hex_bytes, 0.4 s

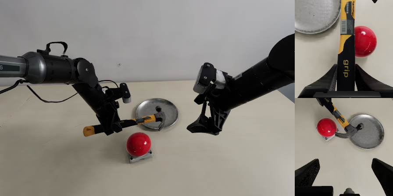R 128 279 267, -47 83 29, 41 -9 91, 100. L -113 364 301, 27 96 4, 28 -3 -96, 31. Camera 477, -2 64 77, 100 3 0

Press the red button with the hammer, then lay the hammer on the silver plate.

8EF8079489DC80964300093C8D286F7297F4A69FFF
